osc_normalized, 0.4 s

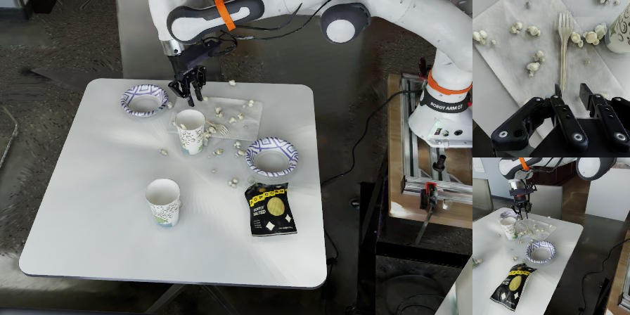R 724 69 64, -27 17 -95, 54 84 0, 32. Camera 351 1224 1105, 14 -66 -73, -98 -20 0

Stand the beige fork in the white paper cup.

[-0.004, -0.001, -0.018, 0.000, 0.000, 0.000, 0.27]
